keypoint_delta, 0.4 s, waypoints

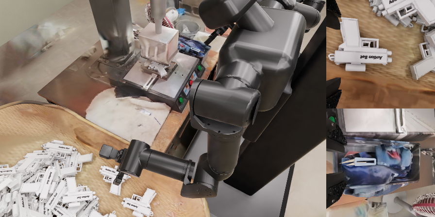R 274 805 1099, -42 87 27, 53 0 85, 35. L -214 1024 362, -37 92 9, 25 0 97, 82. Camera 975, 0 81 59, 100 0 0

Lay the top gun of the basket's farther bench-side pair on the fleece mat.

R500500500498500496502500504 L430563503502489520489500514
